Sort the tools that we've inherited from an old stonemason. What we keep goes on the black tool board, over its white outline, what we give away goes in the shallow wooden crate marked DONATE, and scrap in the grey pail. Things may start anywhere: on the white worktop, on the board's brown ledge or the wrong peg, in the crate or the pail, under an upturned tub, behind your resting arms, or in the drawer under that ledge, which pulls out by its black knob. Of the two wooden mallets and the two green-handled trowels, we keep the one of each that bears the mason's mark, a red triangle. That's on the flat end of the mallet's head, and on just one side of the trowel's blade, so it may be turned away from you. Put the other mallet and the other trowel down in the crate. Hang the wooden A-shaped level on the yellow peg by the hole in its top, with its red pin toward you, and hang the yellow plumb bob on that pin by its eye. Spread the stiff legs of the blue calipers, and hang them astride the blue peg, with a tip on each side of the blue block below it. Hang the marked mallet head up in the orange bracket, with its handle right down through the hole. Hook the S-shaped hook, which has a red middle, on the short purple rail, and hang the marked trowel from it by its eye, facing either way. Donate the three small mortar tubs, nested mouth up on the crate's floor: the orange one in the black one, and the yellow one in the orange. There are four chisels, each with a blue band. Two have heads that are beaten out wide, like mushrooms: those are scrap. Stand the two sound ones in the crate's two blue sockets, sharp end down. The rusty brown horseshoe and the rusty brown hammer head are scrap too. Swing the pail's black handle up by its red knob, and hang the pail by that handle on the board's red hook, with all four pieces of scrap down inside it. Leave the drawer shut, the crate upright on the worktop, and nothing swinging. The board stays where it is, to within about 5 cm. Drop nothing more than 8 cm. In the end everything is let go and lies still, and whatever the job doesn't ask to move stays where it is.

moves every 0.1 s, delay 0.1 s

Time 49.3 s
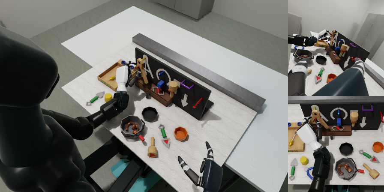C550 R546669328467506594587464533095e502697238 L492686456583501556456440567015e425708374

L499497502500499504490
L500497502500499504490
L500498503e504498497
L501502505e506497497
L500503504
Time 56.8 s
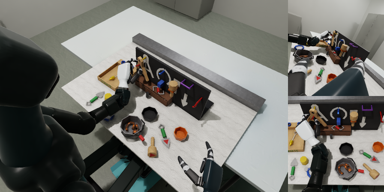C550 R546669328467506594587464533095e502697238 L493688464582506557458438567015e428704378

L499504496
L500504497
L501503497
L500502498
L500502498
L500501498
L500501498
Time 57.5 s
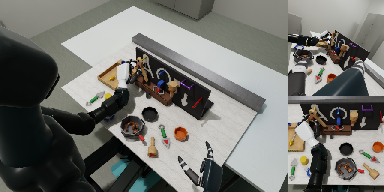C550 R546669328467506594587464533095e502697238 L492689463582507557459438567015e427705378

hold
hold
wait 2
L502500501
L504500502
L504501503
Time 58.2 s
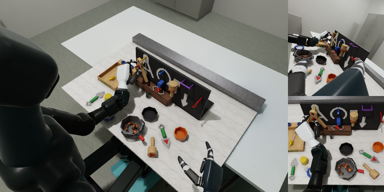C550 R546669328467506594587464533095e502697238 L493690463582507557459438567015e427705378

L503497504
L503496504
L503496504
L503496505
L503496506
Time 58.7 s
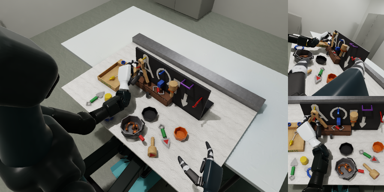C550 R546669328467506594587464533095e502697238 L494691463582507557459437566015e428704378

L503496505
L503496505
L503496505
L502496505
L503496505
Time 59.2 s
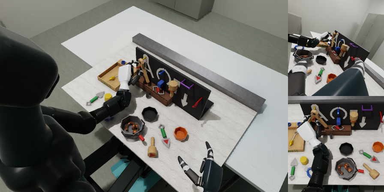C550 R546669328467506594587464533095e502697238 L494691463582506558459437566015e429703379

L503496505
L502496505
L502496504
L502496504
L503496504
L502497504
L502496504
L502496504
L503497504
L503497504
L502496504
L500496502
L498496500
L496498498
L494498496
L494500496500499501490
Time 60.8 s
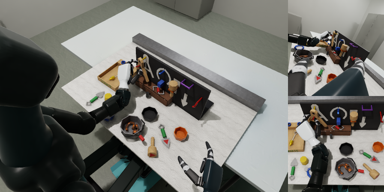C550 R546669328467506594587464533095e502697238 L494689463582506557459437566015e428704378

L496501498500498502490
L497501499
L497500499500498502490
L497500499500498503490
L497500499500498503490
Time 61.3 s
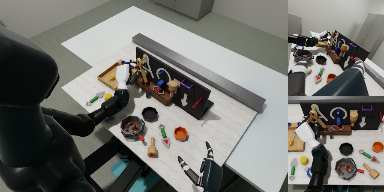C550 R546669328467506594587464533095e502697238 L492689462580508559459436565015e427705376

L497500500e504500492
L497500500499498502490e505500491
L496501500498498502490
L496499500500498502490
L497500502
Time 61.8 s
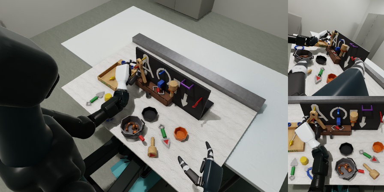C550 R546669328467506594587464533095e502697238 L491689461578512561460433563015e428706374

L500501503
L502500503
L502500504e506495499
L502497504e507494499
L502497504
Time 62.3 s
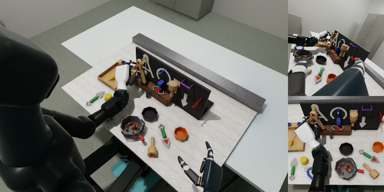C550 R546669328467506594587464533095e502697238 L490690462577514562461433563015e428705374

L503497502
L502497501
L501497501
L500497501
L500497501
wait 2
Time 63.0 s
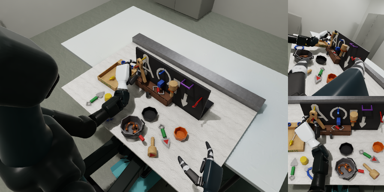C550 R546669328467506594587464533095e502697238 L491690463577513562460433563015e430704374

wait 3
L502499501
L503498502
L502497501
hold
hold
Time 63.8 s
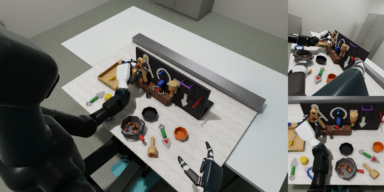C550 R546669328467506594587464533095e502697238 L492689463578513562461433563015e430704374

hold
L499501502
L500501503
L500500502
L499499501
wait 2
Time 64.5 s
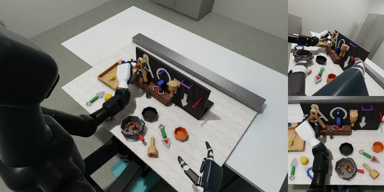C550 R546669328467506594587464533095e502697238 L492689463578513562461433563015e430703375

L500500502
L501500503
L501499503
hold
hold
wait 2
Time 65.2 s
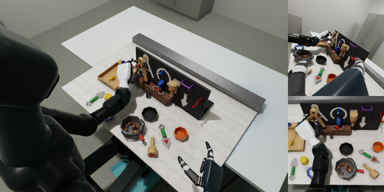C550 R546669328467506594587464533095e502697238 L493689464578513562461433563015e431703376

L500500501
L501500502
L501500502
hold
hold
hold
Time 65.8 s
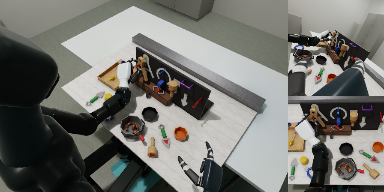C550 R546669328467506594587464533095e502697238 L493689465577513562460433563015e431702376

hold
L502500501
L503500503
L503499502
L501499501
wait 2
